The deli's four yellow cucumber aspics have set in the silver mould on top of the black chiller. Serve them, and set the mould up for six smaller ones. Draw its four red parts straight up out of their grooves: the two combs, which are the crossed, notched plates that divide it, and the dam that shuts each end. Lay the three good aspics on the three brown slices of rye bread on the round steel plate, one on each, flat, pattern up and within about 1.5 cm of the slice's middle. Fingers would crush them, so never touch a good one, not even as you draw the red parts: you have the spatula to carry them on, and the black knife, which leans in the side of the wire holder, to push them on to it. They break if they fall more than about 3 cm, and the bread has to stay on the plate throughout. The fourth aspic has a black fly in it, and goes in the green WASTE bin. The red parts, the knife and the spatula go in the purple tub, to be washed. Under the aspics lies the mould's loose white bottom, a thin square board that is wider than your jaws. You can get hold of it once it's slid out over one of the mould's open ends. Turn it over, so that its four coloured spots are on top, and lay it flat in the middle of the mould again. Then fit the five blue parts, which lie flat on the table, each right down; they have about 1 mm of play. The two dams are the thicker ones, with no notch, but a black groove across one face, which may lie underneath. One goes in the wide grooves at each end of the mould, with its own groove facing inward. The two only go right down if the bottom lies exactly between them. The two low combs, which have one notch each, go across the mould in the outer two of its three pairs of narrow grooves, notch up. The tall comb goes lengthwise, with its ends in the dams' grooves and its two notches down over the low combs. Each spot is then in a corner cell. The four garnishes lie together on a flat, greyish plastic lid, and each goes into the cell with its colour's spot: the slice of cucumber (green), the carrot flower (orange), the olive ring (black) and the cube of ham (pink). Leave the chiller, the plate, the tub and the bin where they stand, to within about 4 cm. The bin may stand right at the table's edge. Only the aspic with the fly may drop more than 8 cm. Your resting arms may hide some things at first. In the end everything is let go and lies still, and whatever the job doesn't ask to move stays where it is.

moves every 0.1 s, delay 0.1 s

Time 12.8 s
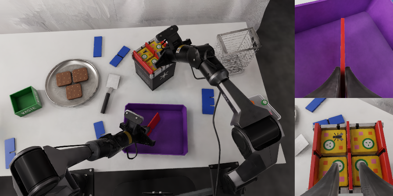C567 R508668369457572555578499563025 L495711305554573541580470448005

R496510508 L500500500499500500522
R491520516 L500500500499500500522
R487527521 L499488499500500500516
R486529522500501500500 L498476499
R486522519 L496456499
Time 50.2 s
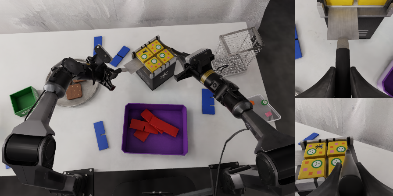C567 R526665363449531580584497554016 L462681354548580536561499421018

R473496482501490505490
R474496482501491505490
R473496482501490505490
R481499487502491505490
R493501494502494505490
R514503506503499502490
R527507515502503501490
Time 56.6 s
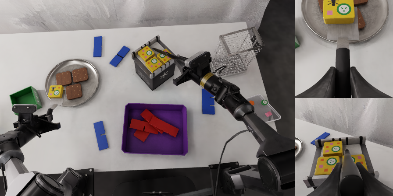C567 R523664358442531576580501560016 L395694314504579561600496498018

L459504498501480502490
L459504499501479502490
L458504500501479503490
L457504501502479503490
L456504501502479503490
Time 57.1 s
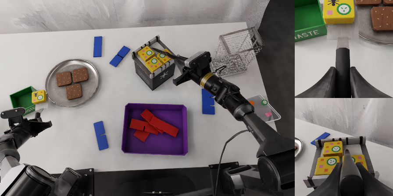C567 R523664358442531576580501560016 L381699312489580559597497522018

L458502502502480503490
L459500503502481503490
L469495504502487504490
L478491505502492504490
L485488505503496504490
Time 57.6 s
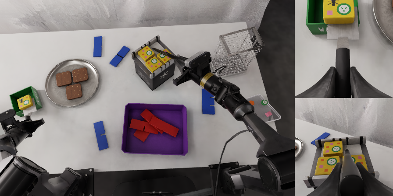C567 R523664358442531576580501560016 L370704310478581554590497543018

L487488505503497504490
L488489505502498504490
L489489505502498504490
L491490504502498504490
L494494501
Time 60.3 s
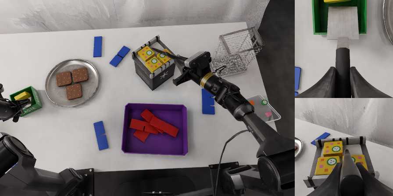C567 R523664358442531576580501560016 L364695319491598520589499545018

L501507494496499498490
L503502488496499499490
L506497481496499499490
L509492475498499500490
L511488471500499500490
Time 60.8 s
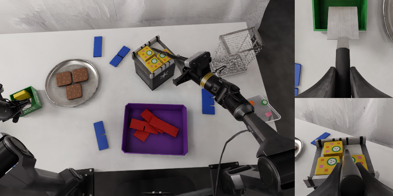C567 R523664358442531576580501560016 L365694318492598518589499545018

L515485468505501502490
L519482467510503504490
L533484477511511502490
L542487488511519501490
L552491500510526499490
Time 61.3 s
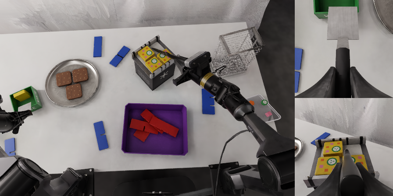C567 R523664358442531576580501560016 L371687307489596526591499542018

L559493506509531498490
L564494511508533497490
L566494514507535497490
L566495518507535496490
L565495521507535496490
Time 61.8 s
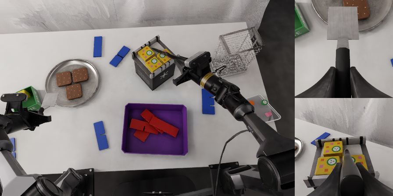C567 R523664358442531576580501560016 L396681312505590543600496497018

L566495525507534496490
L566495528507534496490
L565494532507533497490
L563494535507532497490
L558494536507528497490
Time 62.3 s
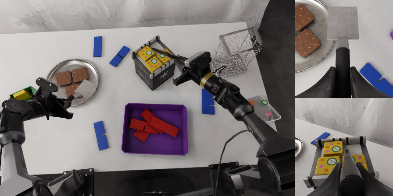C567 R523664358442531576580501560016 L422678324530585543586495449018

L553495536506525498490
L548497534505520498490
L545499533503516499490
L543501532501511500490
L542503531500507500490
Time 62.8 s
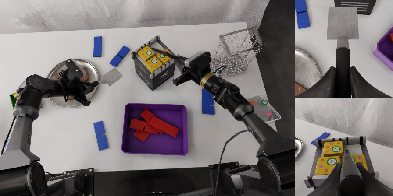C567 R523664358442531576580501560016 L443676339545581537565499424018

L535505527
L528507523498500501490
L515506514
L506505508
L500505503
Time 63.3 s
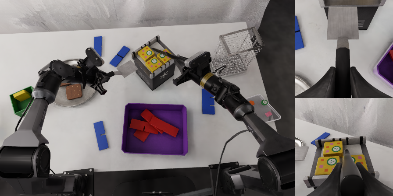C567 R523664358442531576580501560016 L455676348547581535561499420018

L498504502
L498504502
L499504502
L499504501
L499502501
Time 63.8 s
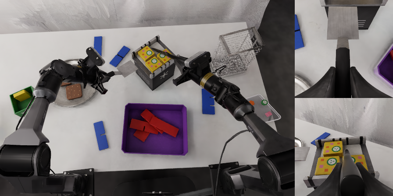C567 R523664358442531576580501560016 L455677348546582534561499421018

hold
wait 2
L507502506501500499490
L515504512
L514510511
L510516508
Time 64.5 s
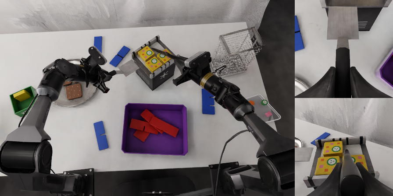C567 R523664358442531576580501560016 L457679350546582535561499421018

L504512504
L502508501
L505505500
L509504502
L508504501
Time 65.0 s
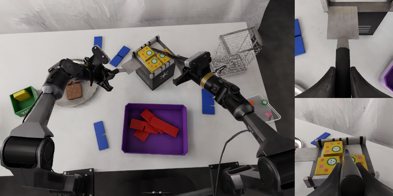C567 R523664358442531576580501560016 L459681353546581537562501422018

L505503500
L502501499
L502500499
hold
hold
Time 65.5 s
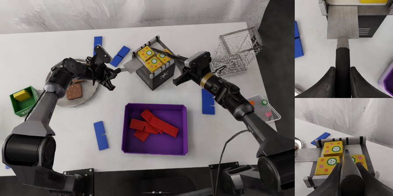C567 R523664358442531576580501560016 L461681354546581537562500422018

R495500496
R490500493500500501490
R487501490
R488503489
R489505489
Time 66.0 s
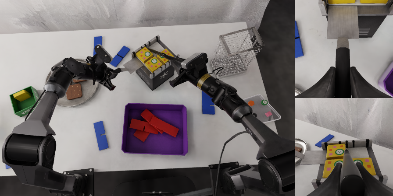C567 R519663356441529575579501562016 L461681354546581536562500422018

R489505488
R489506488
R490506489
R494507492
R496508493
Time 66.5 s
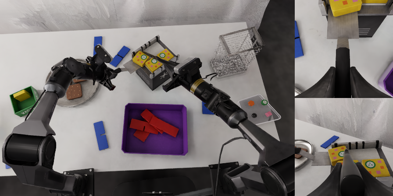C567 R512662352440528575579502562016 L461681354546581536562500422018

R496508493498501499490
R496508493
R497508494
R497508494497502499490
R497508493497502499490
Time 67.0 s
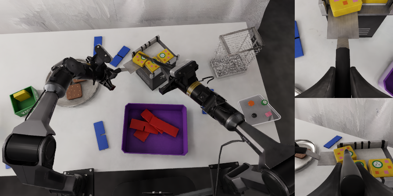C567 R509662349440528575579502562016 L461681354546581536562500422018

R498508494498502499490
R501508496
R503508498
R503508498
R503508498
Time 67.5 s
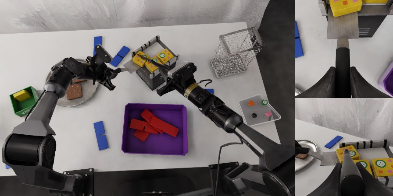C567 R508662348441527576579502561016 L461681354546581536562500422018

R503507498
R503507498
R502507499
R502506499
R501506500
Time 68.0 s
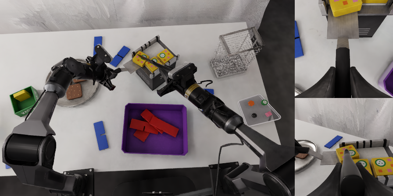C567 R508662348441527576579502561016 L461681354546581536562500422018

R501506500
R501505500
R501505500
R501505500
R501504500
R501504500
R501503500
R500502500
hold
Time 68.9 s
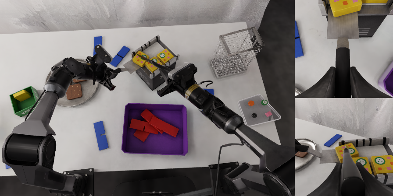C567 R509663348442529576580502560015 L461681354546581536562500422018

hold
R502493500
R504486499499502499490
R513486506
R520487513500502499490
R524489518
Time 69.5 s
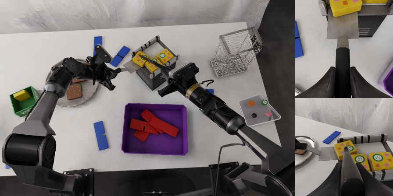C567 R511663348443532576580503559016 L461681354546581536562500422018

R523490519502500500490
R513496514502499500490
R500496509503497502490
R492496505504496503490
R492501504504496503490
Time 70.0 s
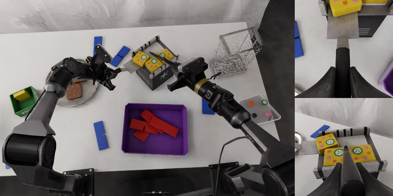C567 R519667353447537576582501557016 L461681354546581536562500422018

R493499503503497503490
R494497502503497503490
R495496501502498503490
R496495501502498502490
R493495498502498502490
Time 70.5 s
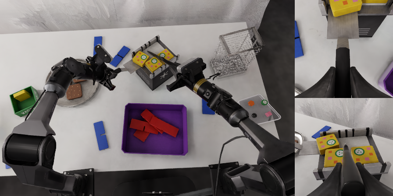C567 R518668353446536576582501558016 L461681354546581536562500422018

R490495496502498503490
R487495494502498502490
R486495493502499502490
R486494492
R488493493
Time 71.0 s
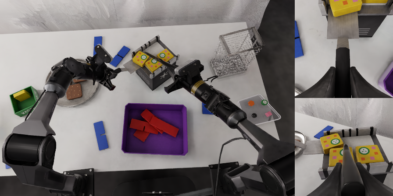C567 R516669352445535576581501558016 L461681354546581536562500422018

R489493493
R489492493
R491491494502499502490
R492490494502499502490
R491490494502499502490
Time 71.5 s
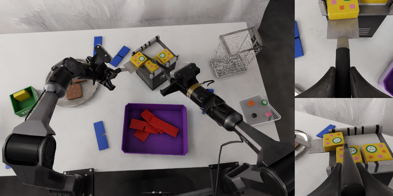C567 R512670350445536576582502558016 L461681354546581536562500422018

R490490494503499502490
R490490494503499502490
R493489495503499502490
R495489497503499502490
R496488498503499502490
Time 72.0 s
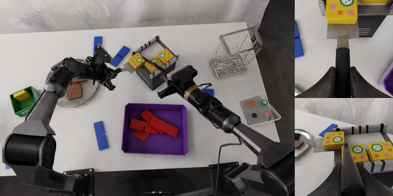C567 R510670348445536576581502558015 L461681354546581536562500422018

R497488499503499502490
R497488499503499502490
R497488499503499502490
R497489499503499502490
R497490500503499502490
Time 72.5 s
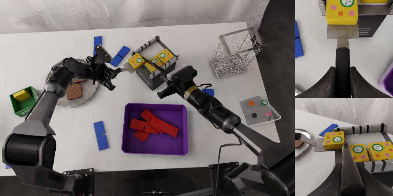C567 R510670347445536575581502558015 L461681354546581536562500422018

R498491500
R498493501
R498494501
R498495501
R499496501
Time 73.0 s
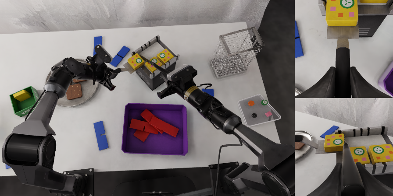C567 R510668347445535576581502559015 L461681354546581536562500422018

R499497501
R500498501
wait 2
R504497504 L500497501501499498490
R509496507 L500494502503500496490
R513489507499501500490 L498485500504500494490
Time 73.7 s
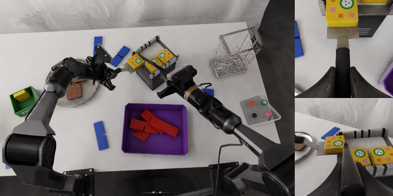C567 R509668347444534576581501559015 L461681354546581536562500422018

R516484506 L496477497505500492490
R518476505500503498490 L486476492505498494490
R522474505501505497490 L478479487504498495490
R525472506504509494490 L472485482503498497490
R527470508506513493490 L469489480503499498490
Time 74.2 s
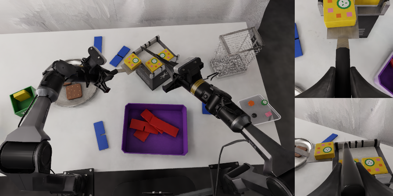C567 R513659349443531576580501559015 L458678351551578537561498420018

R529471509505515491490 L471492481503499498490
R530472509502516490490 L475494483503499498490
R528480508498515490490 L480496488502497499490
R522490506496509492490 L488495494502497499490
R521495504492507492490 L489496497501495500490
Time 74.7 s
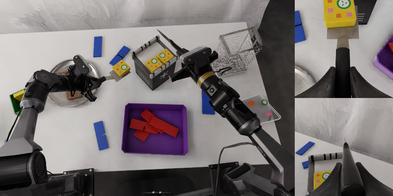C567 R523644353461530587589487544015 L447678342551578537561498421018

R521498504489504493490 L488499498499492502490
R525500505486503492490 L484503499498488504490
R525508505483499493490 L482506501496484507490
R523516504481496494490 L482508505496481508490
R521526505480491496490 L483507507497480508490
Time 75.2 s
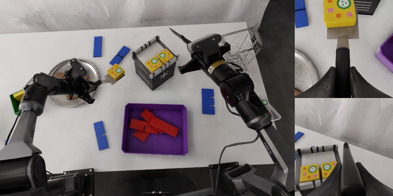C567 R532640355468543584589485542015 L442681340542583537569496428018

R519532504480488499490 L485507508499480507490
R516534503483486502490 L486506509500481507490
R512533502485486505490 L486506509501481507490
R506523500490490504490 L486506510503481506490
R501514499494494503490 L486507510503481506490
